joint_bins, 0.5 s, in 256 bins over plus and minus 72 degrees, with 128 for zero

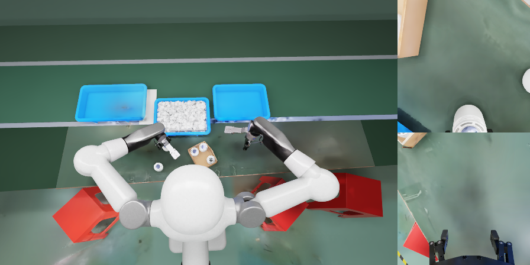R joints 130 66 -137 -110 29 50 67, 358 -320 164, 0 0 -100, 96 -28 0, 68. L joints -100 40 125 -98 -6 6 -61, 391 185 50, 0 0 -100, -66 75 0, 59. Camera 56 -20 1273, 32 -2 -95, -3 -100 1

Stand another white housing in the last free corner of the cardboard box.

128 128 128 128 128 128 128 254 128 128 128 128 128 128 128 42
